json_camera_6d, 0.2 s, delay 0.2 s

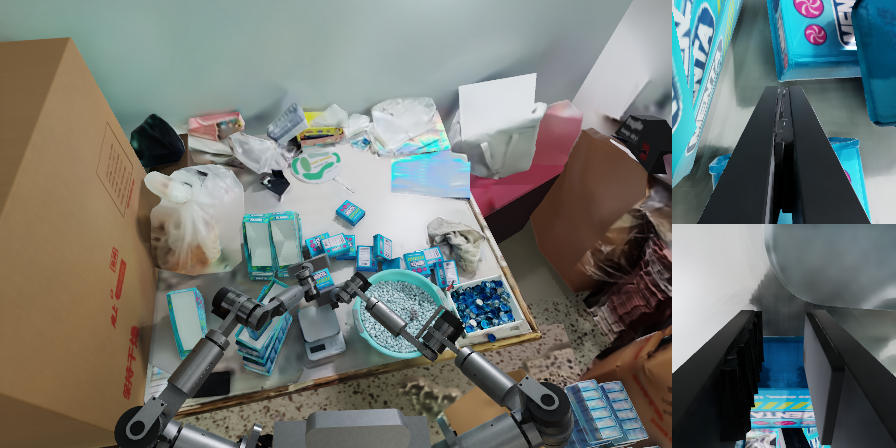R -35 252 1497, -20 12 97, -92 31 -23, 21. L -90 144 1544, 3 -3 100, 94 -33 -4, 0. Camera 1398, 1 -57 -82
{"right": {"position": [-0.035, 0.252, 1.497], "rotation": [0.330, 0.943, -0.050, -0.922, 0.311, -0.229], "gripper": 0.021}, "left": {"position": [-0.090, 0.144, 1.544], "rotation": [-0.330, -0.944, -0.017, 0.944, -0.329, -0.041], "gripper": 0.000}}

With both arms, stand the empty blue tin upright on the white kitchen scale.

{"right": {"position": [-0.035, 0.251, 1.495], "rotation": [0.326, 0.945, -0.034, -0.923, 0.310, -0.227], "gripper": 0.020}, "left": {"position": [-0.087, 0.146, 1.540], "rotation": [-0.329, -0.944, 0.002, 0.943, -0.329, -0.043], "gripper": 0.000}}
